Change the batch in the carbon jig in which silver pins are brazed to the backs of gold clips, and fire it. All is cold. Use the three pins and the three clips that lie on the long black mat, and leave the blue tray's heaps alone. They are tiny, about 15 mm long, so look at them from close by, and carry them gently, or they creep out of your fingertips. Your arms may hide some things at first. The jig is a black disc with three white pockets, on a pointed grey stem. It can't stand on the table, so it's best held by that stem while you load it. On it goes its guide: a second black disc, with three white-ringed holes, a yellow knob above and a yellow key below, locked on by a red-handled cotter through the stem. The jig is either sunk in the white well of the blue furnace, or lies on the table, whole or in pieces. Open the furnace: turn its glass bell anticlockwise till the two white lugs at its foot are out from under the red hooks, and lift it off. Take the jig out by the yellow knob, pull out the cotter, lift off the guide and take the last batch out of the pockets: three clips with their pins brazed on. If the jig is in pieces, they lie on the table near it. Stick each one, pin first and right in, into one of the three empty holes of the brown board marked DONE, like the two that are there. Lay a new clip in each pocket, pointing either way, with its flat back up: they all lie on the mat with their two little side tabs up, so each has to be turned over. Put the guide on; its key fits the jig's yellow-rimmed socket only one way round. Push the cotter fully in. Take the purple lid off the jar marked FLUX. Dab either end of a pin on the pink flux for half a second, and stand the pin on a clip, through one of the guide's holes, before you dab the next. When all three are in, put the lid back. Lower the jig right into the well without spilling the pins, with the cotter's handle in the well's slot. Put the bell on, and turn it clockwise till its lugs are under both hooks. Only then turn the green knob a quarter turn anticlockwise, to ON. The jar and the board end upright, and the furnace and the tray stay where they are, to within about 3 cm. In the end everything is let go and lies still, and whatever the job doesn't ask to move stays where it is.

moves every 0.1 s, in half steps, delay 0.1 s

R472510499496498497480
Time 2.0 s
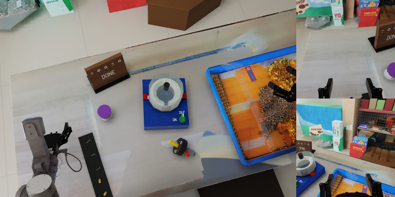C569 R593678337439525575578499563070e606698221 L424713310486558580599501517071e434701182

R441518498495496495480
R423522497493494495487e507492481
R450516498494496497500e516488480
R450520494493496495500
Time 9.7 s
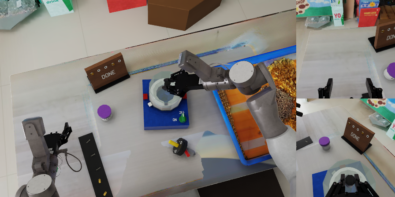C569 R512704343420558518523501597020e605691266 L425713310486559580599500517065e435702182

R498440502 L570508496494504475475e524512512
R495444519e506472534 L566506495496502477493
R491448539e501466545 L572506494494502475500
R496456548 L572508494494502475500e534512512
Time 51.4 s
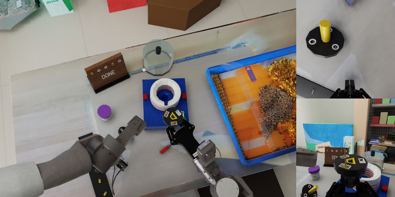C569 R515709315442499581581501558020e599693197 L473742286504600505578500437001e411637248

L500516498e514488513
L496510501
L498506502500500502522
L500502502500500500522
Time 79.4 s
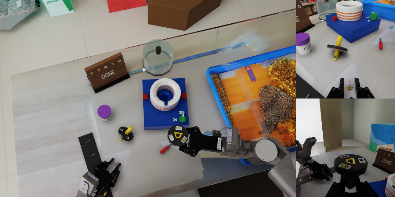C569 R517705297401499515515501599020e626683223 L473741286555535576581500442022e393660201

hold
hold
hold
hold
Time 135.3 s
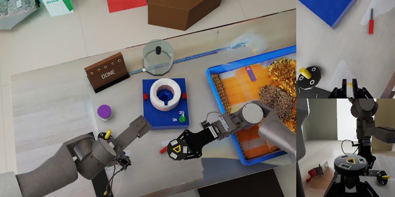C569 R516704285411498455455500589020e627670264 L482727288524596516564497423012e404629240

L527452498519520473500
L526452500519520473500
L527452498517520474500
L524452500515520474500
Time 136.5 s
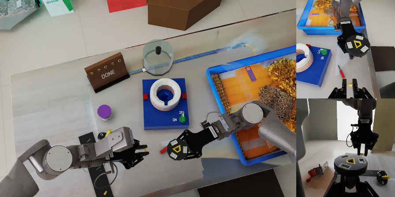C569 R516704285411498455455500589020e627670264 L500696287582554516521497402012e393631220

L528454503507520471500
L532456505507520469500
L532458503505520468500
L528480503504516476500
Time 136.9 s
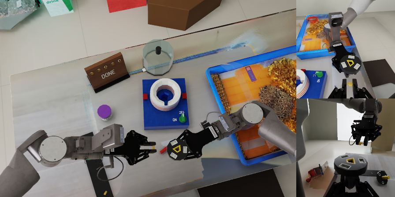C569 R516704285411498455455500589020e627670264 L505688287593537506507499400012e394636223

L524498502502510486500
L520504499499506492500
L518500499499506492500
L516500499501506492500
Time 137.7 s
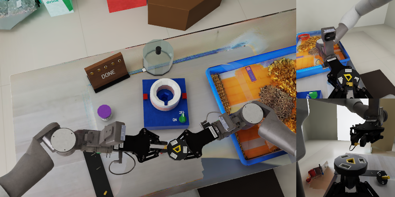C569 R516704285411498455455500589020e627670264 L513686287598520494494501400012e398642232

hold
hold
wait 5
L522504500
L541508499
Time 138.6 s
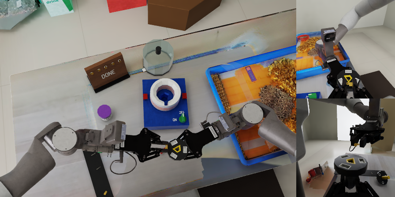C569 R516704285411498455455500589020e627670264 L514686287598519494494501400012e399642233

L544510493
L536508492
L529506495
L525504496
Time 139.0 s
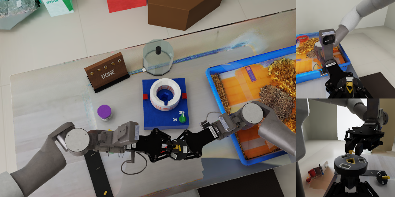C569 R516704285411498455455500589020e627670264 L522687287598519494494501400012e402644237

L521504495
L517504495
L515504496
L515504496
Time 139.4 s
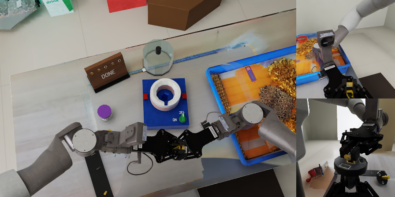C569 R516704285411498455455500589020e627670264 L525688287598519494494501400012e403645239

L511508498
L504510499e502514498
L500508500e501512496
hold
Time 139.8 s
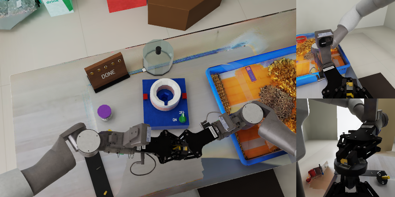C569 R516704285411498455455500589020e627670264 L528689286598519494494501400012e404646240

hold
hold
L498504500500500498500
L498506500
L500506500
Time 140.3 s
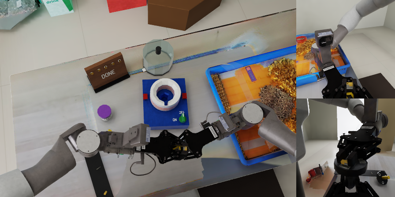C569 R516704285411498455455500589020e627670264 L527689286598518494494501400012e404647240

hold
hold
hold
L500498498
L500498498
hold
L500502498
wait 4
L500500500500500500514
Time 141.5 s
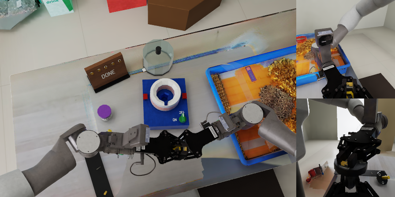C569 R516704285411498455455500589020e627670264 L527690286598518494494501400012e404648240

L500500500500500500505
hold
hold
hold
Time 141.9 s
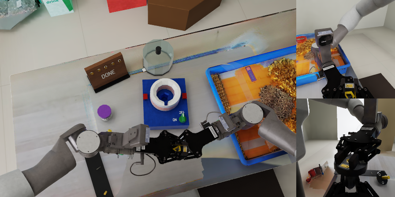C569 R516704285411498455455500589020e627670264 L527690286598518494494501400018e404647240

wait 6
L500492500
L500484500
L472478499502500502500
L443476499501502504500
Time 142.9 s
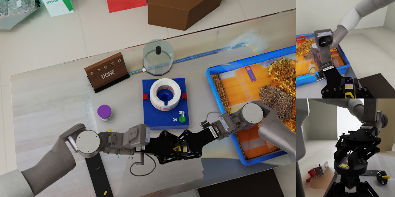C569 R516704285411498455455500589020e627670264 L526688286598518494493501400017e404647239

L453482502
Re500490510 L455496492502502511500
Re500488512 L445504477503504519500
L439506477503504519500
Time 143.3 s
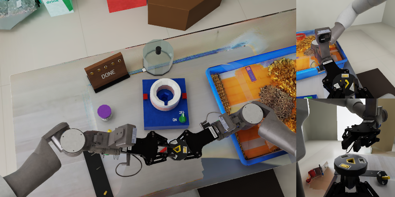C569 R516704285411498455455500589020e627670265 L518686284597522492492501400017e400643234

R501500508500508500490 L442516474504506523500e479484458
R500500514500516500490 L442528472507508530500e480484460
R501502506498512500490 L462514483505504519500
R503502505498512500490 L464518484507504521500
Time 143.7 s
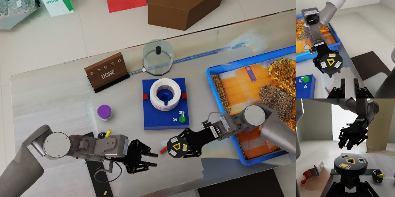C569 R516704287408498461461500592020e629667265 L506691279591540489487502401017e395638226

R502500511500518500490 L455536476509508530500
R502502511500520500490 L449540475508510534500
R500502510500520500490 L451540476508510534500
R500502510500520500490 L453540476510508534500
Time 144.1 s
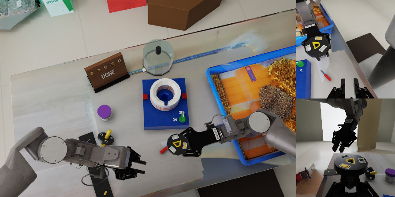C569 R516704290404498472472500596020e631664262 L497698275581557487481504402017e394635222

R502500511500520500490 L455540476510508534500
R502502511498520500490 L457542477508508534500
R502502511498520500490 L457542477508510534500
R501502508500520500490 L458542475508510534500e497498493
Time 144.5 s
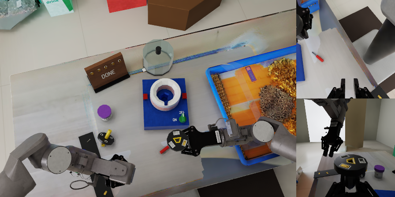C569 R516704293401498487487500599020e634661260 L487707270563577488474506403017e393631219

R501502508500520500490 L457542477510508534500e499500496
R501502508498520500490 L462542475509508532500
R503502509498520500490 L460544473509510532500
R501502506498518500490 L460544475508510534500
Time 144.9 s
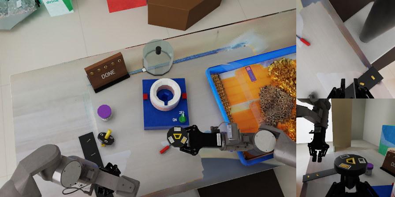C569 R516704297400498505505500600020e636658258 L476718265538592491466505406017e393630219

R501502506498518500490 L460544473508510534500
R500502502500510500490 L464544476509510532500
R501502496 L469542479507510528500
L479532482505508519500
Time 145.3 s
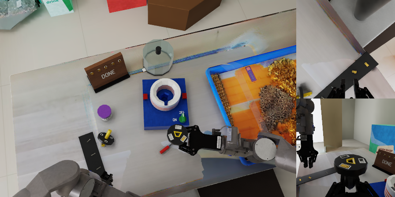C569 R516704298401498514514500599020e637657257 L468727261514599497459503409017e395628223

L488528488504506515500
L493528491502506511500
L497526493503506509500
L495522495501504508500
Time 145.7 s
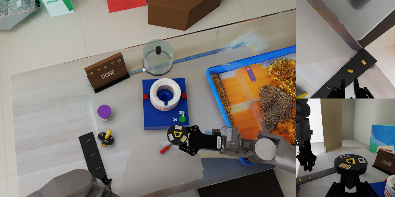C569 R516704298401498514514500599020e637657257 L465732260505600499455502410017e396628228

L497518495501504506500e504518511
L496514497e501520504
L499512496502500502500
L498512500501502504500
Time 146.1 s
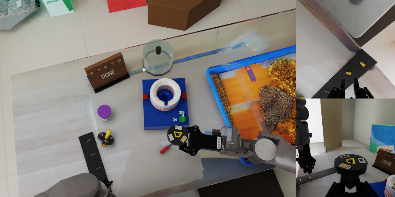C569 R516705298401498514514500599020e637657257 L464736259500600501453501412017e398631230

L499512496501502504500
L498512498501502504500
L498508498
hold
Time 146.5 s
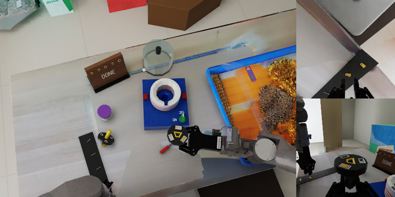C569 R516705298401498514514500599020e637657257 L464738259498600502452501412017e398632232

Le497510495
Le497510495
hold
hold
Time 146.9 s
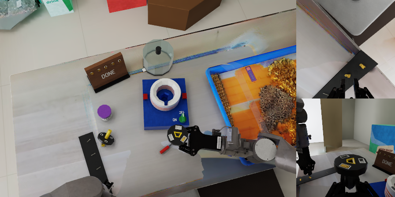C569 R516705298401498514514500599020e637657257 L464739259497600502451500413017e398633232

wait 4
L500510502500500500505
L501518504500498500505
L502520502
L502516500
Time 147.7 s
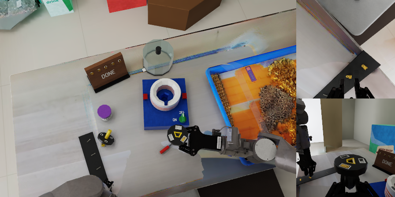C569 R516705298401498514514500599020e637657257 L464740259497600502452501412021e398634232

L500514500
L500516500
L500516498
L501510496
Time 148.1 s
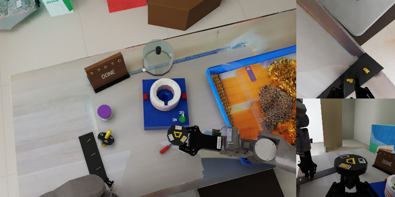C569 R516705298401498514514500599020e637657257 L464743260497600502453501412021e399636233

L500506498e499514496
Le497514495
L502504498500498500494
L502504498500500500494
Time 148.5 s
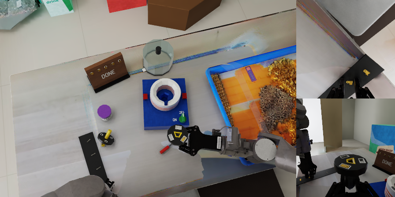C569 R516705298401498514514500599020e637657257 L464745260497600502452500412021e399638233

L502504498500500500489
L500504500500500500491
L500502500500500500493
L500502500500500500494
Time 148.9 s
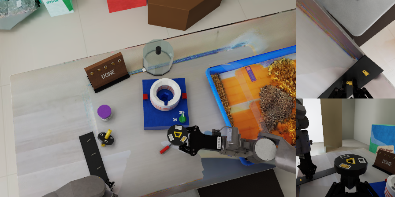C569 R516705298401498514514500599020e637657257 L464745259497600502453500412012e399638233

L500502500500500500495
L500502500500500500495
L500502500500500500504
hold
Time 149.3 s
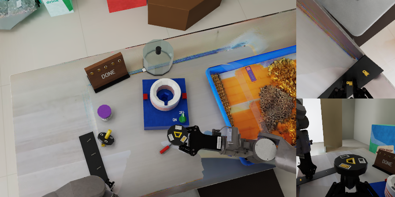C569 R516705298401498514514500599020e637657257 L464745259497600502453500412012e399638233

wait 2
L500494500
L500486500
L500470500
L502458500
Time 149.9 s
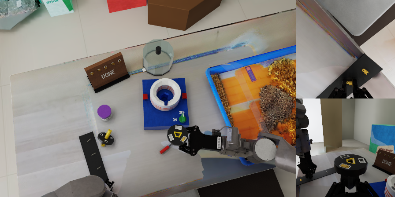C569 R516705298401498514514500599020e637657257 L464743259497600502453500412012e398637232

L505458509500492490500
L508464515497482479500
L506478523498472475500
L508488526498470473500
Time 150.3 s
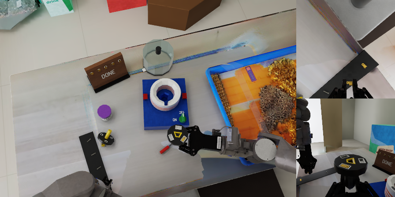C569 R516705298401498514514500599020e637657257 L465736261506600500461502408012e395635226

L508496522496470473500
L507498521496470473500
L507500521496470473500
L507502521496472473500
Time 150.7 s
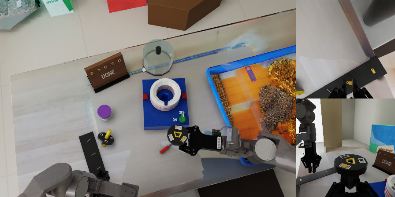C569 R516705298401498514514500599020e637657257 L467735265526597501482506402012e392638216

L507504521498472473500
L505504521498470473500
L505504521498470473500
L506504523500470474500
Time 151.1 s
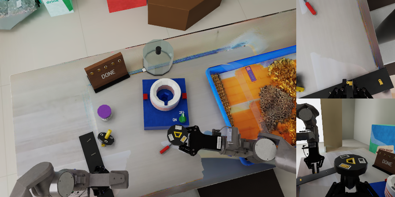C569 R516705298401498514514500599020e637657257 L469735270543590507503506400012e390642209

L507504521502470474500
L507504519504472474500
L507504519505472472500
L507504519504472474500
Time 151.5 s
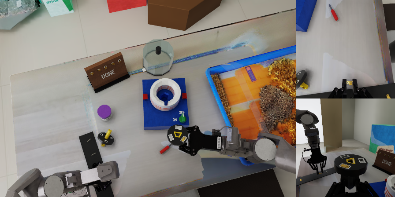C569 R516705298401498514514500599020e637657257 L471735275557579520525506403012e390644203

L505506519506470475500
L509504520508470475500
L507506517510472475500
L509506516510472475500
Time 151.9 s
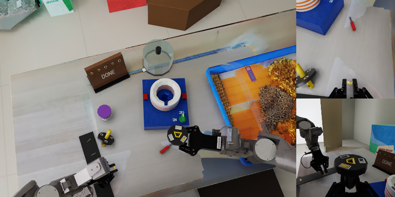C569 R516705298401498514514500599020e637657257 L473735280565566538546506411012e390647198

L506510515510470477500
L508510515510472477500
L510512514510472475500e509538497
L510514514512472476500e510544502
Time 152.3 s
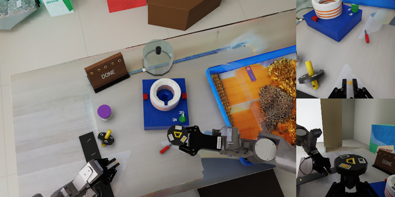C569 R516705298401498514514500599020e637657257 L473735285565550557564505423012e391651198

L509522508509476481500
L508528501506484487500
L506526499506488491500
L504524499505490493500
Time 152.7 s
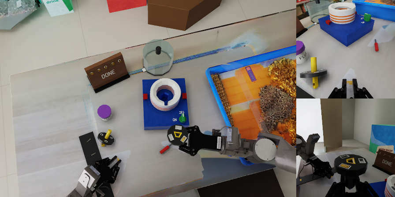C569 R516705298401498514514500599020e637657257 L474738288560537571576502435012e393658199

L504518499503492492500
L502516498
L502516498
L502516498
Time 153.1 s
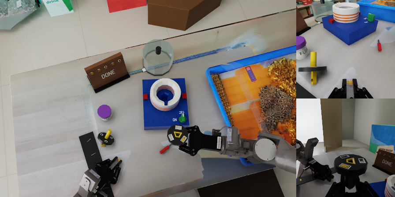C569 R516705298401498514514500599020e637657257 L475741288558534574579500438012e394662200

L502510498500500500514
L500506498500500500509
L500502500500500500505
hold
